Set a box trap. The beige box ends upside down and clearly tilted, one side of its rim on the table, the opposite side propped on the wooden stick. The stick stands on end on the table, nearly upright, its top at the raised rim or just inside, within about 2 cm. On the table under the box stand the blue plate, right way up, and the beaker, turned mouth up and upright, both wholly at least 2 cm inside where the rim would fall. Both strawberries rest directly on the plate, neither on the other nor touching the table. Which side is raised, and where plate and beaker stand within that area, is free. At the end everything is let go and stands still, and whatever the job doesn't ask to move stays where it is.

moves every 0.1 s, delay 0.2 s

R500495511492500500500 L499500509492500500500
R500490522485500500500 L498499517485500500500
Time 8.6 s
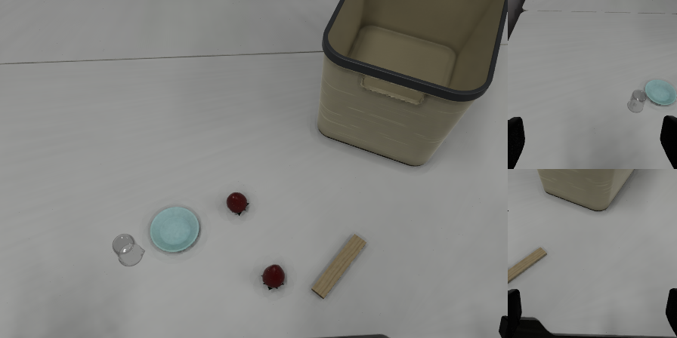C559 R576614273494561579600501506100 L425607269497552586600499505100

R500487534481501499500 L497500526480500500500
R500486542481501499500 L497499530479500500500
R499494545481502499500 L497502533479501500500
R496500546481502501500 L497505534480501500500
R497502533488502500500 L498504525486501500500
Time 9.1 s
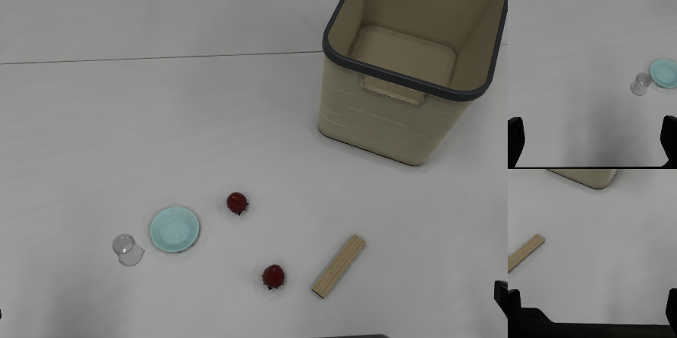C559 R576612282495579561600503505100 L424608276497571570600499505100

R491510526489504501494 L501508525488502501500
R484517523488505503494 L505513528488504500500
R486515519490505503500 L504511524491503500500
R483517516491508503491 L509514523494505500500
R478521513491509503491 L517519523497509500500
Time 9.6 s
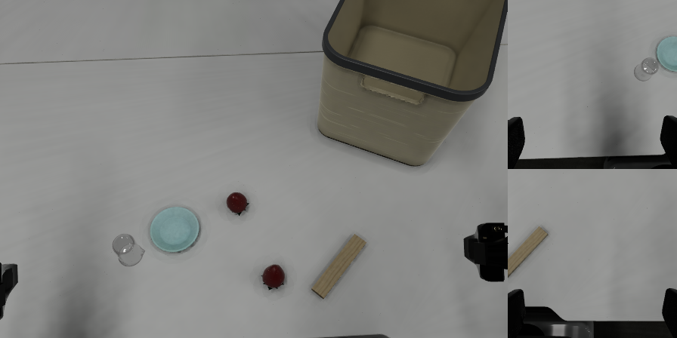C559 R571616294494591541600506501095 L424612286498585552600501502100

R478521512492510503495 L519519522498510500500
R478522511493511502491 L522524520498511500500
R477523511492511501492 L525527519499512500500
R477524510492512500500 L527529519499512500500
R477525511493513499491 L528530519499512499500
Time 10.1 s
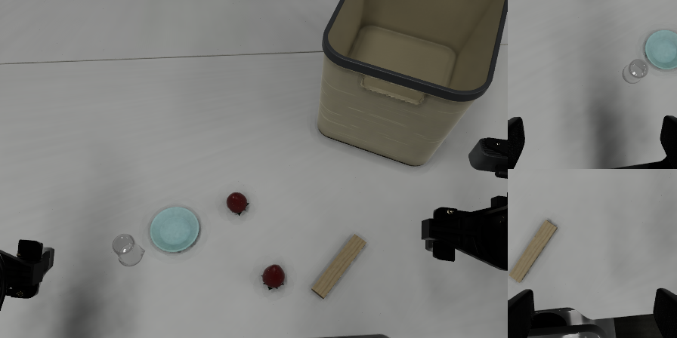C559 R563626297495596527599509488081 L431619294505588548599501489100

R476524512495513498491 L529530519499511499500
R476523512495513498495 L529530519500511500500
R476523512497514498491 L531530519500510499500
R475524512498515498492 L531530519500509499500
R476524512498515498500 L529529518500509500500
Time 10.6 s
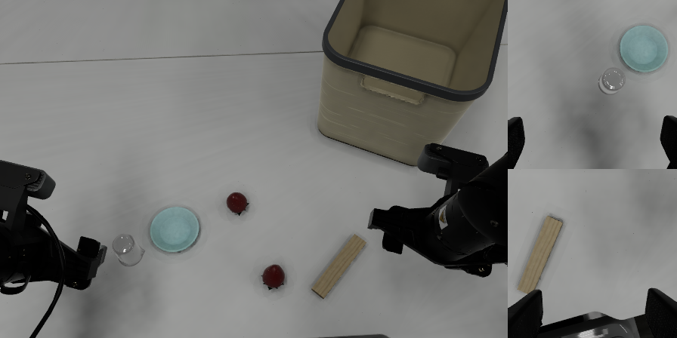C559 R553637300501599516595504470068 L442632302512589545596501472100

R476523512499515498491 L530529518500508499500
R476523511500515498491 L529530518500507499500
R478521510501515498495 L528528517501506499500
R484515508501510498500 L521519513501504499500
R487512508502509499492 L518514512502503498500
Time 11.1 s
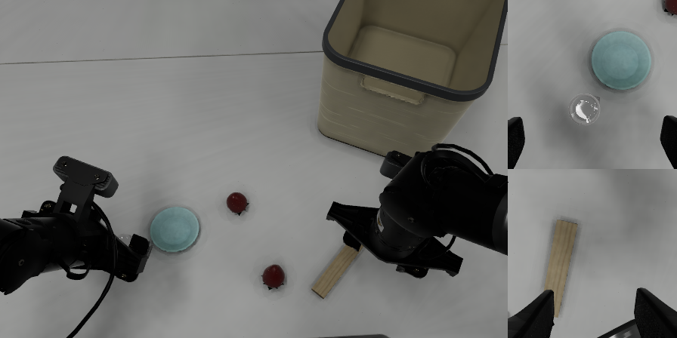C559 R544647303508599511587499450055 L453644309517589542592500461100

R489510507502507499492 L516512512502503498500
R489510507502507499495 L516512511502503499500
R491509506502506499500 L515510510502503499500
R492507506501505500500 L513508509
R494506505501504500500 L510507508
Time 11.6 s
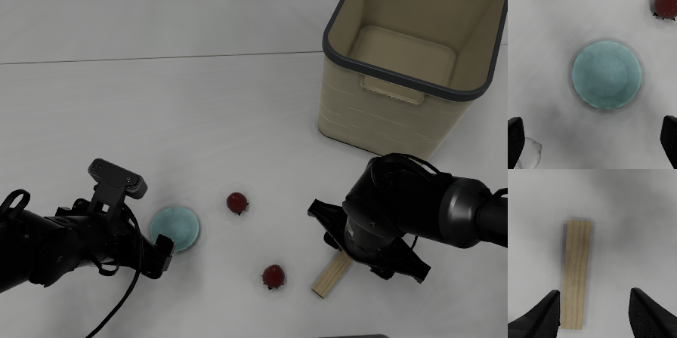C559 R539652304511599510580497440047 L460650312520589542590500456100

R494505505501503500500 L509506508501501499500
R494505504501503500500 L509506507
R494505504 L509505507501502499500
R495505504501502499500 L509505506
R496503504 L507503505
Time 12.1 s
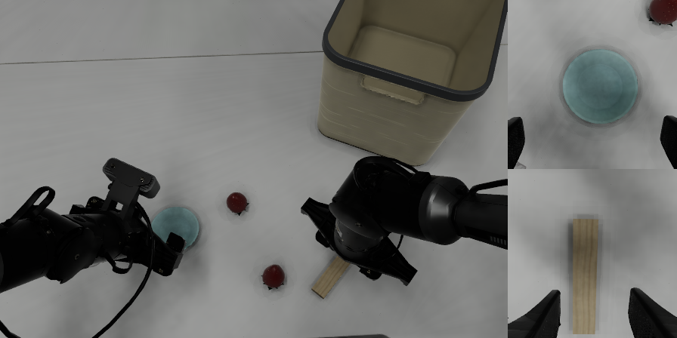C559 R537655305512599510576498435046 L463653314521588542589500455100

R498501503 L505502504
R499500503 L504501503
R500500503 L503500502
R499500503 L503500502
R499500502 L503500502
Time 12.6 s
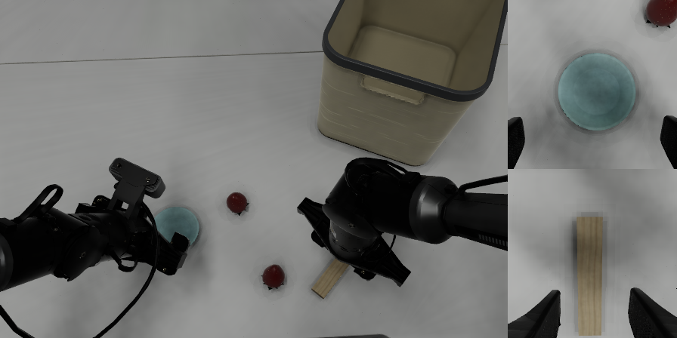C559 R535656305512599510575498434046 L464654315522588542588500453100

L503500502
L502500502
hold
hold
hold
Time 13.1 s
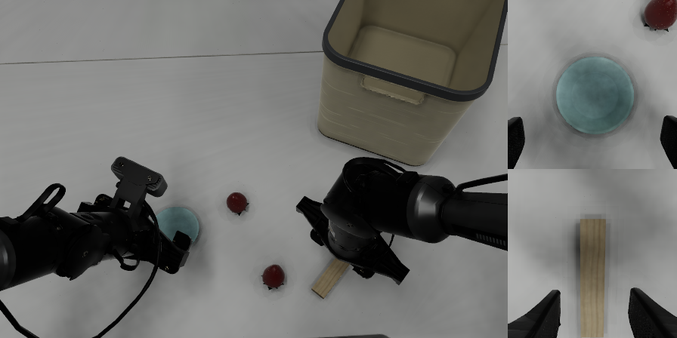C559 R535656306513599511575498434046 L465654316523588542588500453100

hold
L505513506
L509525513
R500515500498499502500 L510528515501501500500
R499530499496499504500 L510525515
R499530498496499504500 L507516510
R502527497496500503500 L505510507
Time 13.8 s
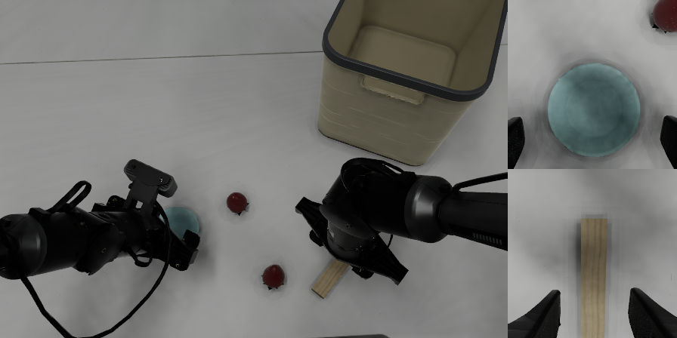C559 R535658306512599511576498435046 L467662319523588542589499454100

R502523497497500502500 L503508505
R503518497497500501500 L503506504
R504514496 L502505503
R504508497498501501466 L501503502500501500472
R504505496499501500466 L500501501500501500472
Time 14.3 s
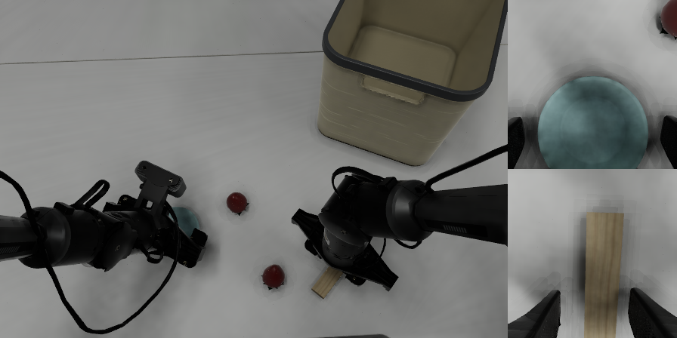C559 R534667306508599508577499436046 L469667322523588543588499453100

R504503496499501500480 L500500500500500500484
R504502496499501500491 L499500500500500500494
R504502496498501500491 L499500500500500500494
R504503496498501500491 L499500500500500500494
R504502496 L499500500500500500504
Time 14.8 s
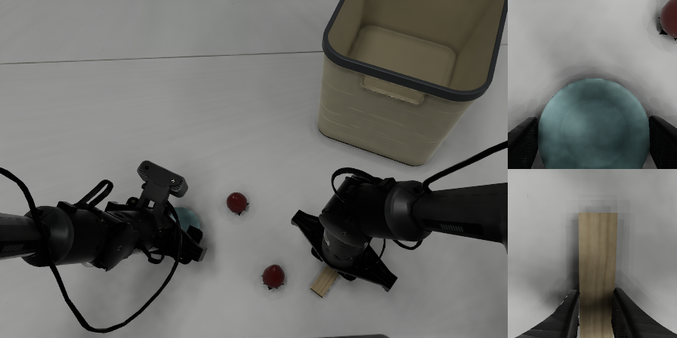C559 R534668306507599508577499436022 L469667322523587543588500453079

R504502497
R504502497
R504502497
R503479497 L500479500
R501456498499500499490 L500457500
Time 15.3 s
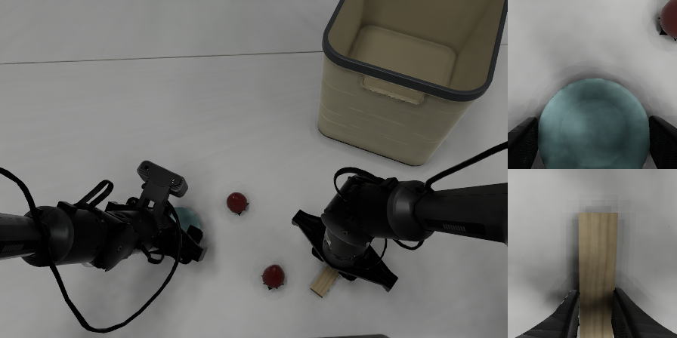C559 R534668306506600508577500436022 L469667322523587543588499453079

R489448496499497498490 L504449507
R476449496500494499490 L507452514499500501500
R463466493500491499490 L510471522
R457480491500489499490 L512486526497500502500
R454489490500489499490 L514496529497500502500
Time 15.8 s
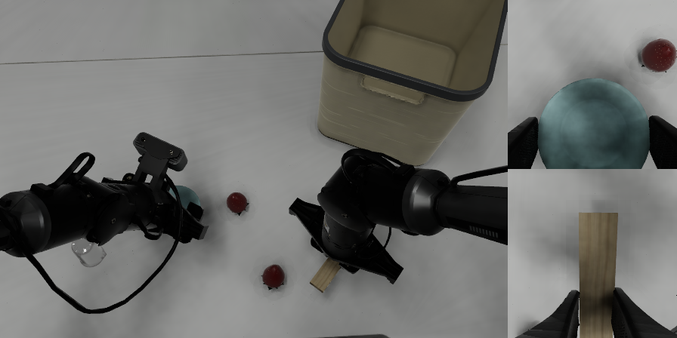C559 R531655305508600506578497437022 L471653326523587543588500453079

R468494493500493499490 L509502518496500502500
R468495492500494499490 L509505519497500502500
R464495492500494500490 L511506524497500501500
R456495490500492500490 L514507531
R465495492501494500490 L510505523
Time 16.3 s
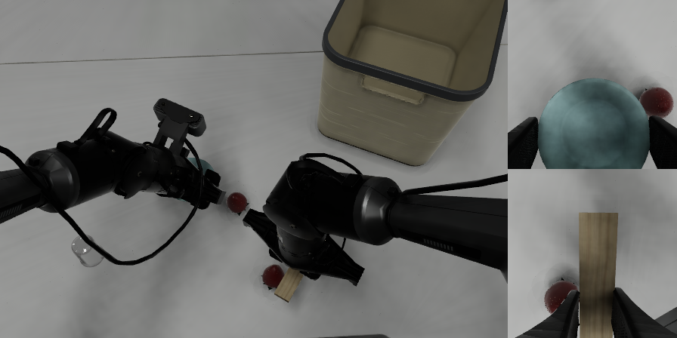C559 R516653301508599506585496448022 L477651337522588542588500453079

R465495492501495500490 L510505523
R462495491501495500490 L512506526
R456495490501494501490 L515506532
R466495491501496501490 L510505523
R471499492501497501490 L511506523499499500500
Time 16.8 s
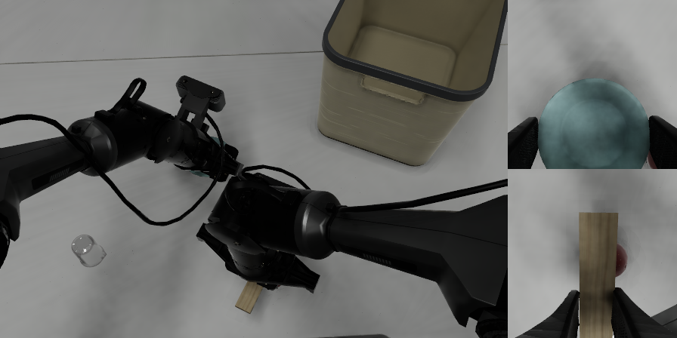C559 R502654298508599507589496455022 L483653350522588542588500453079

R472503493501497501490 L513508527
R473504494501497501490 L513508529500499500500
R479511494 L510512523
R486515496 L507515517
R489515498 L504514512499500500500
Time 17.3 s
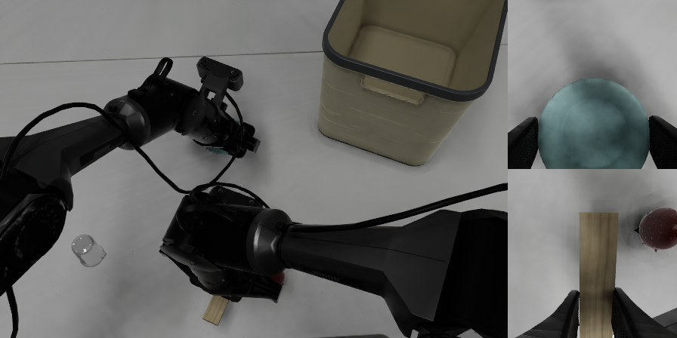C559 R491657295507600507591497460022 L489657362523588543588500453079

R490514500 L502513507
R492511500 L499511503
R494510499 L499508502
R494507500 L499506502
R494504500 L500503502
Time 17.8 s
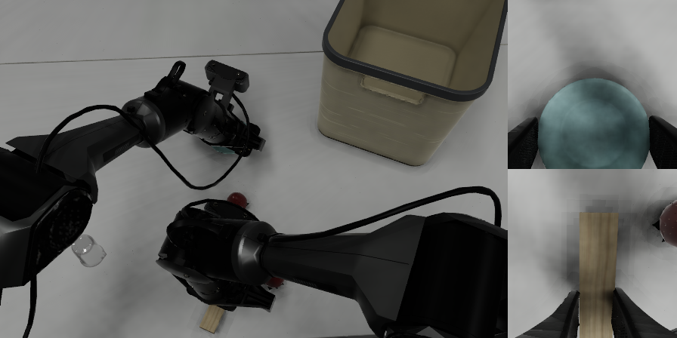C559 R490664294507600506591496459022 L491663366522588542589500454079

R494503500 L500503501
R495503500 L499505501
R495502500 L499504500
R495502500 L499505500
R495503500 L499505499
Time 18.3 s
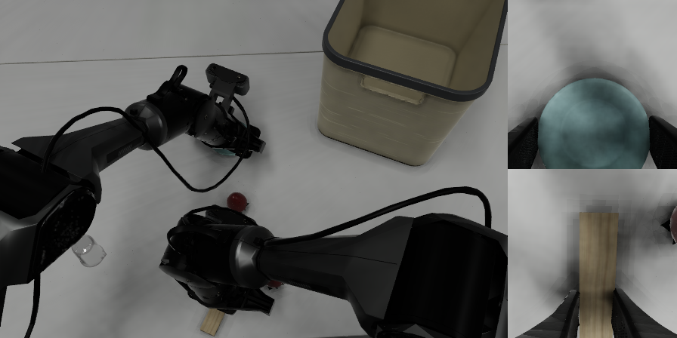C559 R490668294507600506591496459022 L491665366522588542589500454079

R495503500502498501525 L498505499500500500521
R495502500502498501525 L498503499500500500521
R496501500502498501516 L498502499500500500514
R496500500 L498502498
R496501500 L498502498
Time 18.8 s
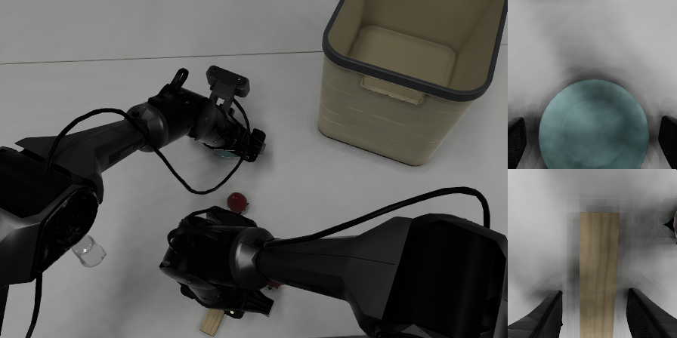C559 R489668294506600507591497458044 L491666366523587543589500454098

R496500500 L498501498
R496500500
R498500499
R498500500
L501498501
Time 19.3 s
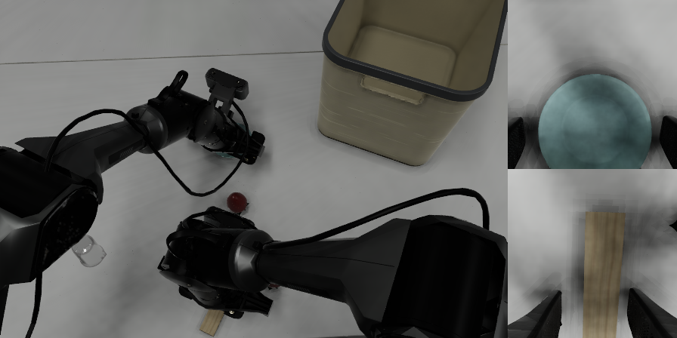C559 R489668294506599508592498460045 L490667366522588542589500454099

L501498501
L501498501
L501498501
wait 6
R502485501497502501500
R504470503495503503500
R503470502496503503500
R507466507493506506500
R509467510490508509500
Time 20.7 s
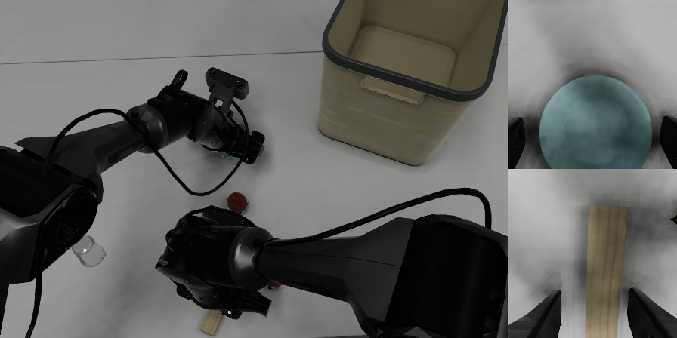C559 R488666294504600506591498459045 L491667366522588543589500454099

R513467513486511512505
R515468512485511514505
R516470510485511515500
R516470509485511515500
R514472508488510514500 L496487493
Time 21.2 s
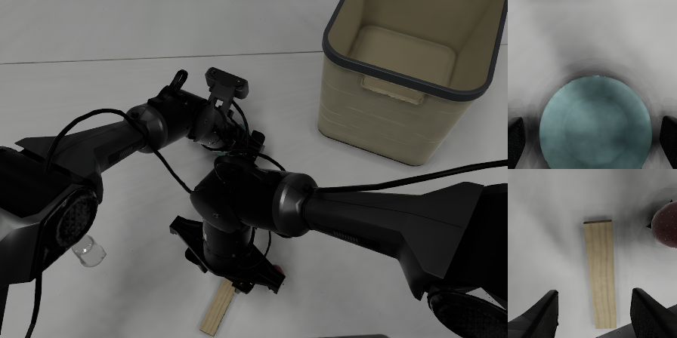C559 R491656298490599491585504447049 L491667366522588543589500454099

R513474507490509514500 L492474486499499500500
R511477505491507513500 L489467481
R511477505492508513506 L482473475497499501496
R511476506492508514506 L475481469496498502500
R510477505493507513500 L473490469496498503500
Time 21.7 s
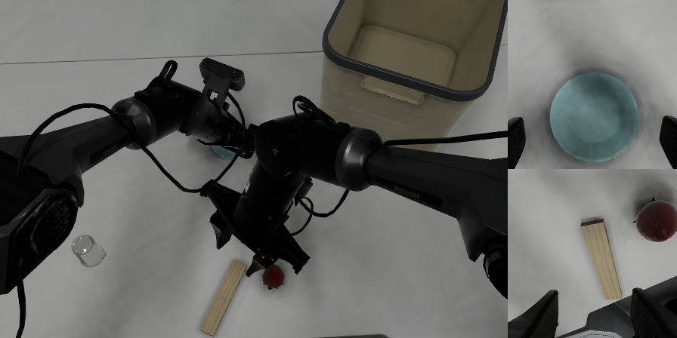C559 R495648302470593479575510435051 L489658363523587544589500454099

R510477505494507513500 L471496468495497503493
R509477505495507513500 L469500467496497502494
R510476505495508513500 L466502465496497502500
R507481503497505510500 L475503476498498502500
R507481503497505510500 L477501477499497501493
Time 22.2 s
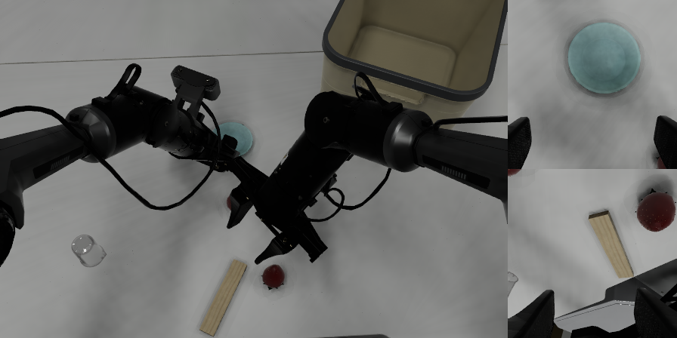C559 R499642306453585477564515425055 L479652350520590540590499457091

R508480503497506511500 L475500475499497501493
R509477505497508513500 L469500469499496501500
R507480503498506510500 L476502478499497501500
R506480503499506511505 L476502477499497501494
R507479503499506512505 L474501475500496501494
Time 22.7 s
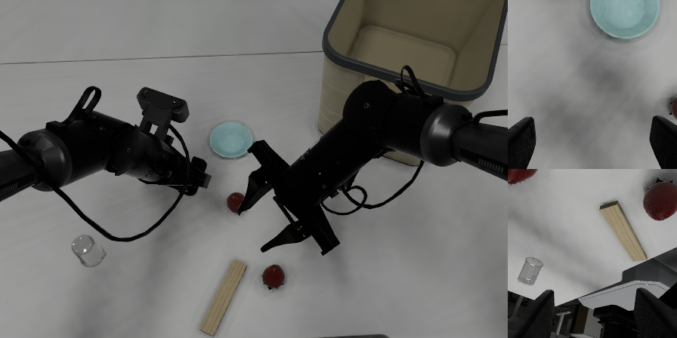C559 R501638309440577479554520418055 L468651339517591538592499460084

R509477505499508514500 L469501469500496501500
R507480504499506510500 L477502477500497500500
R507480504500506511500 L477502477500496500493
R507478504500506512500 L474501474500496500493
R509477505500508513500 L470501468500494500500
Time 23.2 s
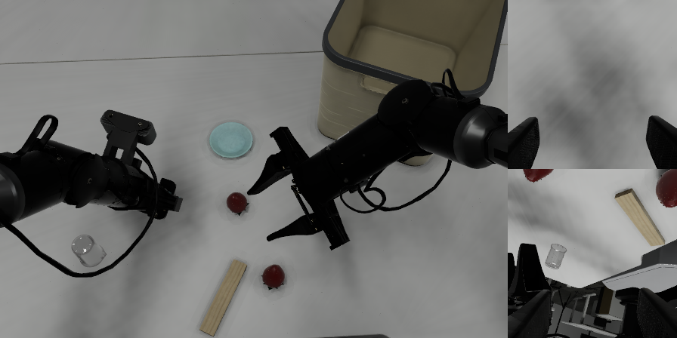C559 R504633311429568484542524413059 L459650330515591539594499465077

R506480503501506510500 L478502476500496501500
R506479503502506511500 L478502476501495500494
R507478504502507512500 L474501474502494500494
R508476506502509513500 L470501471503493500500
R506479504502507510500 L477502477502495500500
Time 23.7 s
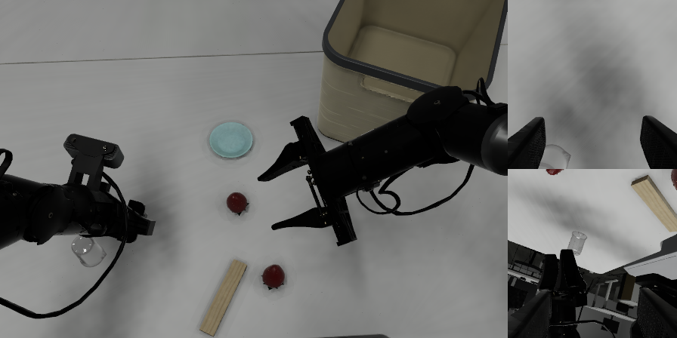C559 R506629314420559492530529409059 L450649319513590541596499472069

R505480503502505509506 L481503480502495500493
R505482502503504508506 L483502482502496500493
R506482502503504508500 L484502483502496500500
R505483501503504508500 L486503485502497501500
R504484501502503507500 L488503487501497501500
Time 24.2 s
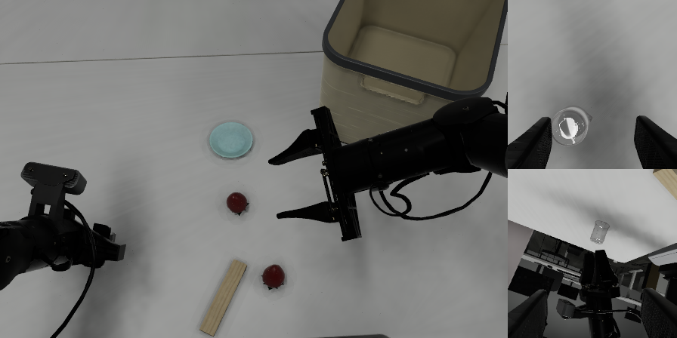C559 R508625316414551501518532407064 L441648311510589545598499480061

R503485500502502506500 L490503489501497501500
R503485499502502506500 L491503490
R503486499502502505500 L491503490500498500500
R503486499502502505500 L492503491501498500500
R503486499502502505500 L492504490
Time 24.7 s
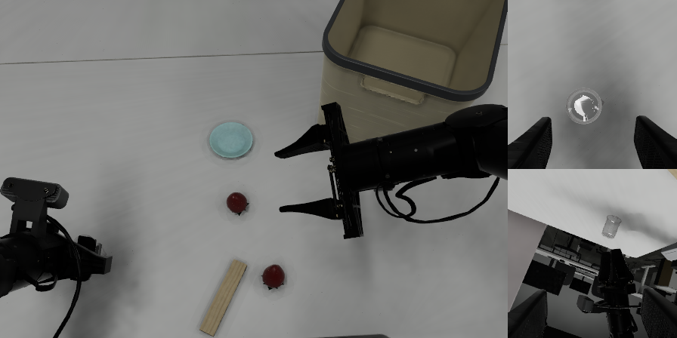C559 R510623318412546506512534407064 L437648307508588547599500484061

R502487499502501505500 L495504493
R501488498502500504500 L497504495
R501489498502500503500 L498504497
R501490497502499503500 L498504497
R501490497502499503500 L498504497
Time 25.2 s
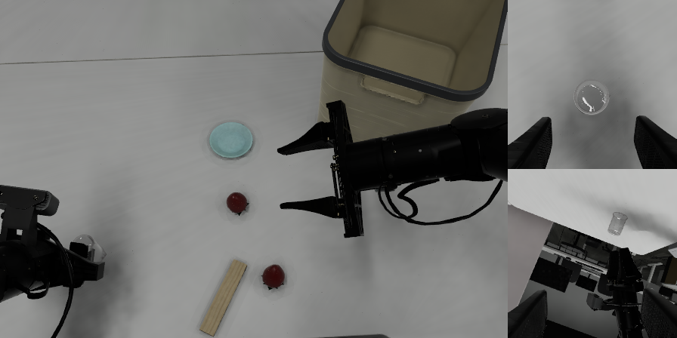C559 R510622318411544508509535407064 L435648305508587549599500485061

R501491498 L499504496
R501494498 L499503497
R500497499 L499502498
R500500500
hold
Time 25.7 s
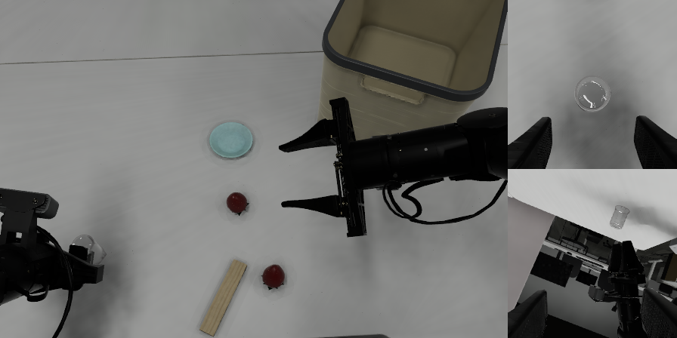C559 R510619317410542508509536407064 L435649304508587548599500485061

hold
hold
L502512509
L503524517
L503523515
L503522515
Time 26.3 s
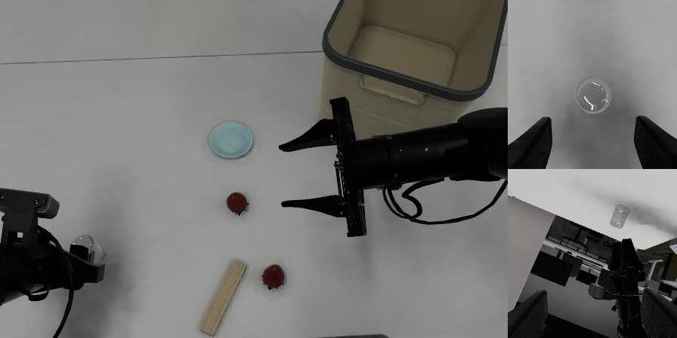C559 R510619317409542508509537407064 L435651305507587548599500485061

L504522515
L504520513
L503514512
L503509510
L503506508
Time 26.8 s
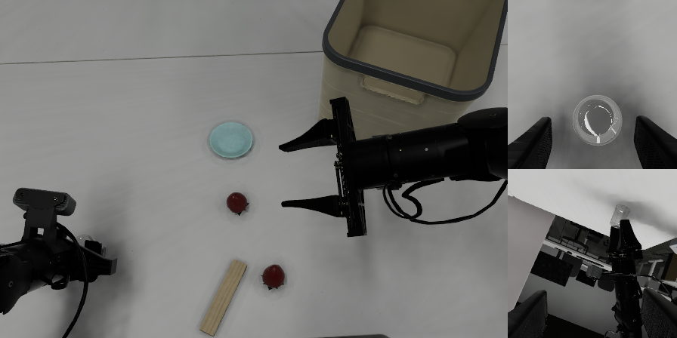C559 R510619317409542508509537407064 L435660310507588548599500486061

L503504506500501500470
L503502505500500500469
L502501504500500500482
L502501504500501500495
L502501504500501500495
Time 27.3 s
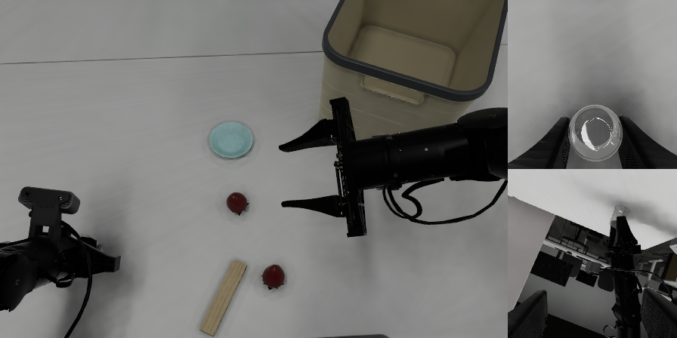C559 R510619317410542508509537407064 L436662312507587548599500486035

L502501503500500500495
L507483503502500498505
L511466502504501497500
L522460502509501493500
L530464501512501489500
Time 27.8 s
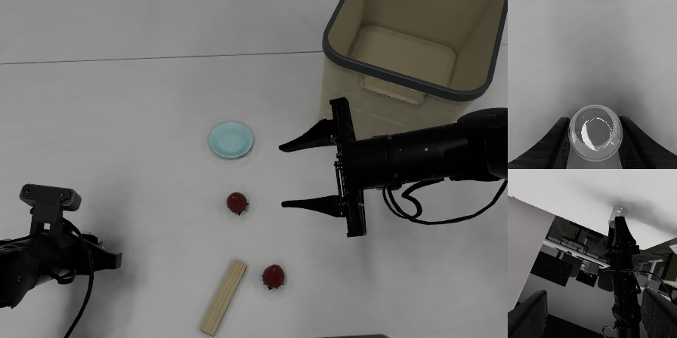C559 R510619317410542508509537407064 L437659313508587550599499486035

L536471501513500485500
L538475501514500482500
L526483501510500487500
L528482501510501486500
L532480501510502484500
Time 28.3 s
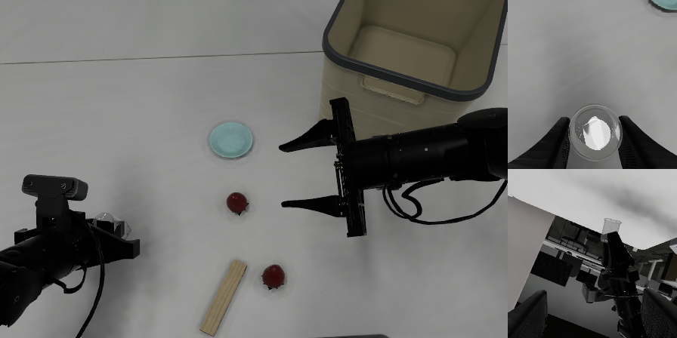C559 R510619317410542508509537407064 L449647315521575563598486484035

L525484500508501487500
L528482501507501484500
L532481501507502482500
L524485500505501485500
L527486499504502485500
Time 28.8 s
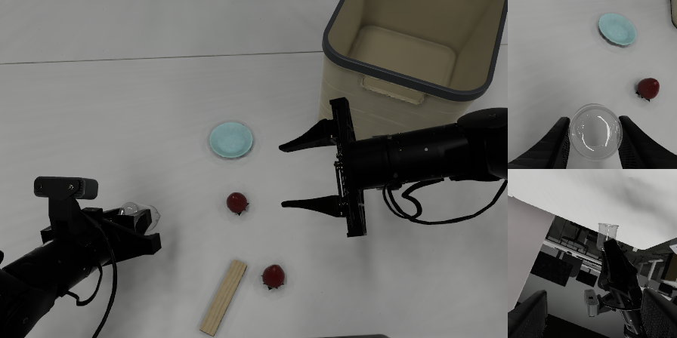C559 R510619317410542508509537407064 L460640316535562570593470480035

L531485499503503483500
L537482499503503479500
L539479501503504476500
L540477502502504476500
L540476503502505475500
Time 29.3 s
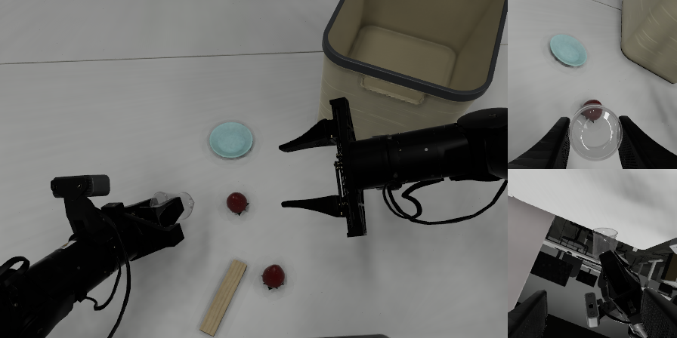C559 R510619317410542508509537407064 L473634317550547573583449476035

L528482502501504483500
L525484501501504485500
L523486500500504486500
L524486500500504485500
L517488500500503489500
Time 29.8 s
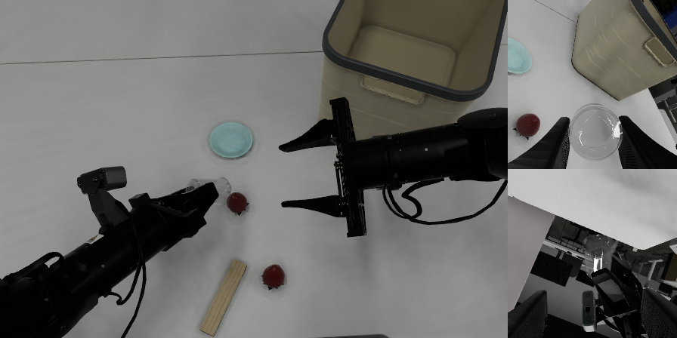C559 R510619317410542508509537407064 L485627318563531571565429473035

L515489500500503491500
L514491500500503492500
L514491500500503492500
L512492499500503493500
L511492499501503493500
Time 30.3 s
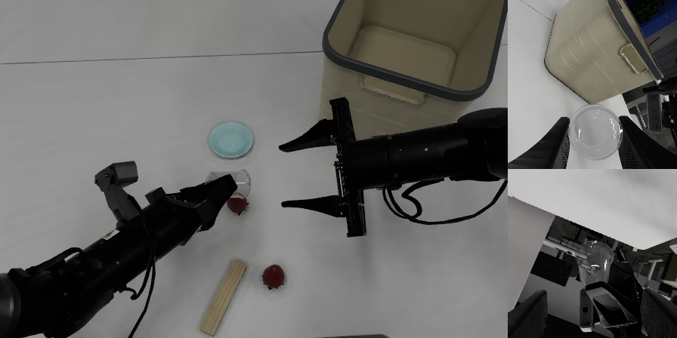C559 R510619317410542508509537407064 L491624319569523569554421472035

L511492499501503494500
L511492499501503494500
L510493499500503495500
L507495499500502496500
L505496498
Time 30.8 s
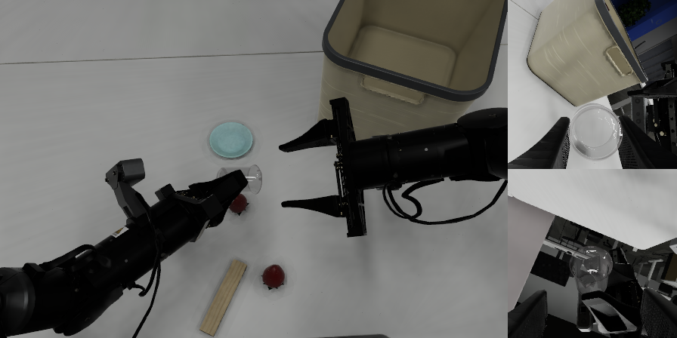C559 R510619317410542508509537407064 L495622319572517568547416471035

L503497498
L503497499
L502497499
L502498499
L502498499
L502498499
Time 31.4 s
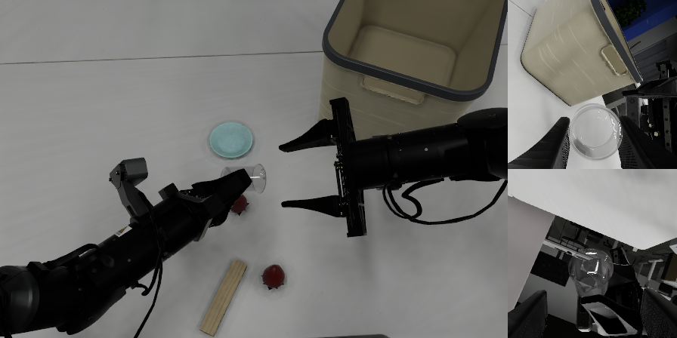C559 R510619317410542508509537407064 L496622319573516567545415471035

hold
hold
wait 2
R490503501
R479506502
R474508503
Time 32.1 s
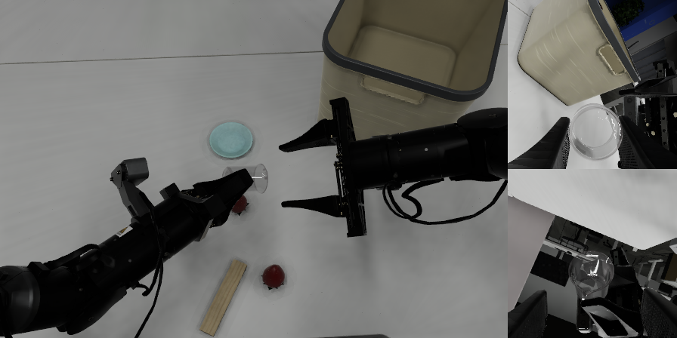C559 R510619317409542508508536407064 L496621319573515567544415471035

R474508506
R477507507
R478507506
R486504505502501499469
R492501504502501499469
